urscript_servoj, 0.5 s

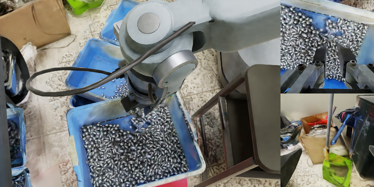R joints -101 62 72 135 42 -34 -25, 412 -322 523, 92 27 -28, 28 -96 -2, 101. L joints 67 35 -12 -85 -48 15 71, 366 568 524, 5 -7 -100, -85 -53 0, 17. Camera 365 824 1121, 1 -46 -89, -100 -6 2
servoj([-1.7652, 1.0906, 1.2569, 2.3618, 0.7267, -0.5905, -0.4305]) # right
rq_move(0) # right
servoj([1.1728, 0.6067, -0.2122, -1.4754, -0.8326, 0.2589, 1.2475]) # left
rq_move(212) # left

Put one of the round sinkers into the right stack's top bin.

servoj([1.2943, 0.6018, -0.2739, -1.4314, -0.7173, -0.1633, 1.2472]) # left
rq_move(210) # left
